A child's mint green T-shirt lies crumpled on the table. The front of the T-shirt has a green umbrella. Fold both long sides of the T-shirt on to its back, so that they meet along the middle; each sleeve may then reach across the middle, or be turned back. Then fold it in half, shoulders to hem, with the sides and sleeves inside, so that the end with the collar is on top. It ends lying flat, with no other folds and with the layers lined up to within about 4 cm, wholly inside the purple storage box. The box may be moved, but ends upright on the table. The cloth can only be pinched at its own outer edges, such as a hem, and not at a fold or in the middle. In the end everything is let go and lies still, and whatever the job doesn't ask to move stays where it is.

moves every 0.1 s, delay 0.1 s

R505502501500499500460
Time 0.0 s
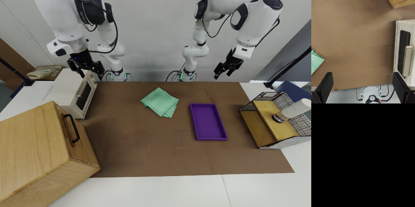C555 R423610363494600503400494505089e409571474 L602615379499600501406499466089e599565495

R511505501500497500460
R524510502500494500460
R535515503499491500460
R532514503499492500475
R534516504499491500485
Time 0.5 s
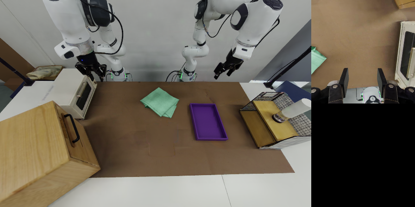C555 R431613363494600503400494499032e410571474 L602615379499600501406499466089e599565495

R534516505499490500500
R538518505498489500500
R540519506498488500500
R541521507498488500500
R540521507499488501500
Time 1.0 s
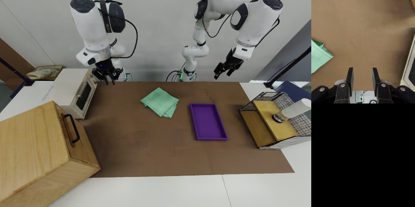C555 R448621365494600502401495485031e413571474 L602615379499600501406499466089e599565495

R538523506499488501500
R536525505498488501500
R535527502498488501500
R533529502498488501500
R533531501498488501500
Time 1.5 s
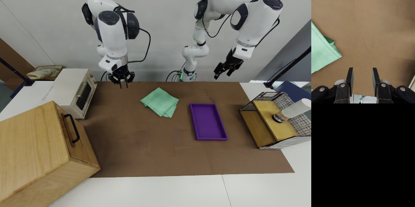C555 R462630367494600501404495472031e415571474 L602615379499600501406499466089e599565495

R532531501498488501500
R532532501498487501500
R532532501498487501500
R532532501498487501500
R531534501498487501500
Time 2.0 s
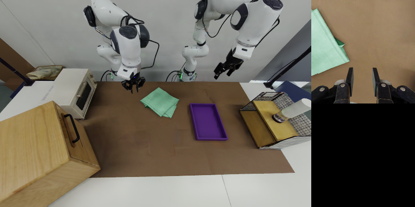C555 R477643369495600499410495457031e419573472 L602615379499600501406499466089e599565495

R530535501498487501500
R529536500498488501500
R527537500498488501500
R527538499498487501500
R526538499498487500500
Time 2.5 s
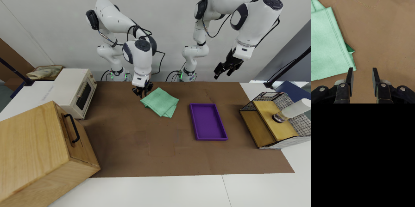C555 R489657371495600498417495444031e422575468 L602615379499600501406499466089e599565495

R525539499498487500500
R524540499498487500500
R523540499498487500500
R520542499498487500500
R518543499498488501500
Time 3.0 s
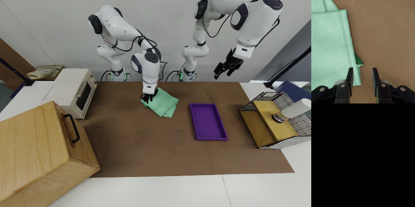C555 R498673372496600497427495432031e425579463 L602615379499600501406499466089e599565495

R515540499498489501500
R511539498498491500500
R508536497498493500500
R505531496498494500500
R503521497498495500500
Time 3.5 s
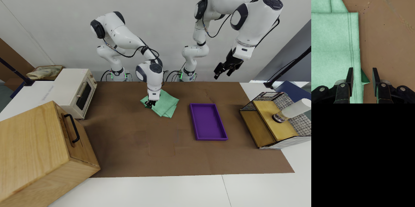C555 R502687372496600496432494427031e428582459 L602615379499600501406499466089e599565495

R501516497498497500500
R500513497
R500512497
R499512497
R499510497
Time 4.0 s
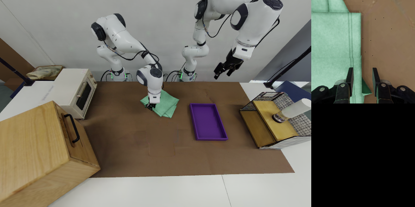C555 R502693372496600496434494425031e429584456 L602615379499600501406499466089e599565495

R498509496
R498508496
R498509496
R498507496
R498506496
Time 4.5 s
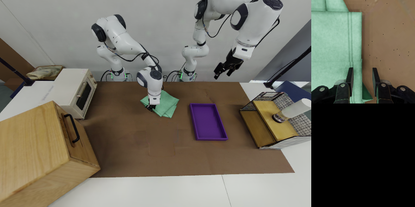C555 R502697372496600496434495425031e429584455 L602615379499600501406499466089e599565495

R498504496
R498502496
R498501497
R498501497
R498501498
